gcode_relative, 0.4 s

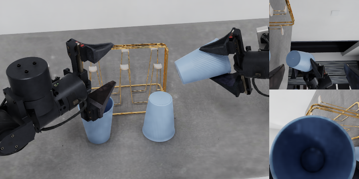R 254 -172 199, 62 73 -28, -2 -35 -94, 74. L 204 50 242, 66 -75 2, -2 2 100, 86. Camera -340 74 598, 79 -11 -61, -13 -99 0

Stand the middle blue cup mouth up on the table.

T1 G91 G1 X1.2 Y-23.3 Z-20.6 A-17.1 B-0.8 C0.3 S34.3
T2 G91 G1 X-1.2 Y10.0 Z1.1 A-0.1 B0.0 C-0.1 S87.8
